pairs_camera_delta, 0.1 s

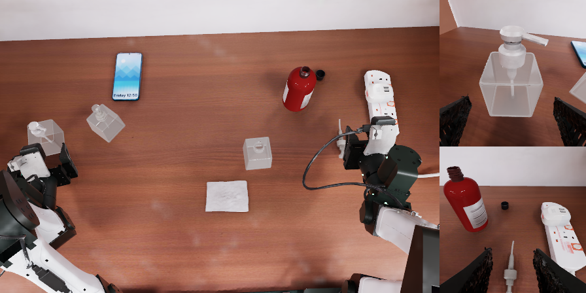R 322 -36 858, -4 -72 69, 100 -4 2, 41. L -431 15 917, -23 -76 61, 97 -23 8, 85. Camera 899, -1 -39 -92

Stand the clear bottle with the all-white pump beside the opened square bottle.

R: position x=+0 y=+0 z=+0 rotation rx=+0.0 ry=+0.1 rz=-0.1 grip=+1 | L: position x=-11 y=-27 z=+18 rotation rx=+0.2 ry=-0.2 rz=-0.4 grip=+1
